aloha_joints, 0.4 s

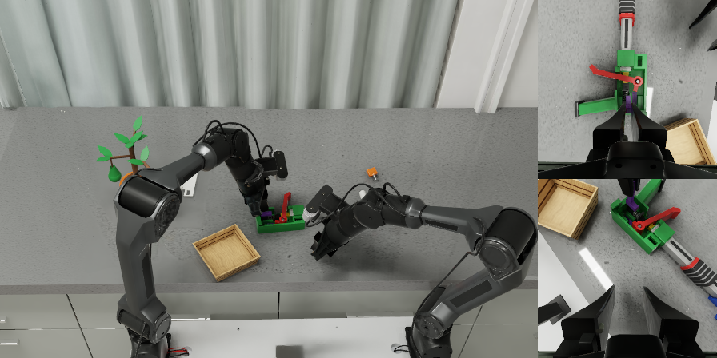R joints 49 69 -39 0 35 0, 178 -79 56, 32 36 -88, 78 -63 2, 38. L joints -34 96 -76 -16 62 60, 282 54 69, 7 -30 -95, -99 -9 -5, 7. Camera -653 64 1065, 71 -2 -70, -2 -100 0
[-0.595, 1.668, -1.323, -0.277, 1.077, 1.044, 0.07, 0.848, 1.209, -0.686, -0.002, 0.613, -0.001, 0.38]

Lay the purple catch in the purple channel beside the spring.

[-0.590, 1.660, -1.300, -0.333, 1.084, 1.064, 0.00, 0.848, 1.209, -0.686, -0.002, 0.613, 0.000, 0.39]
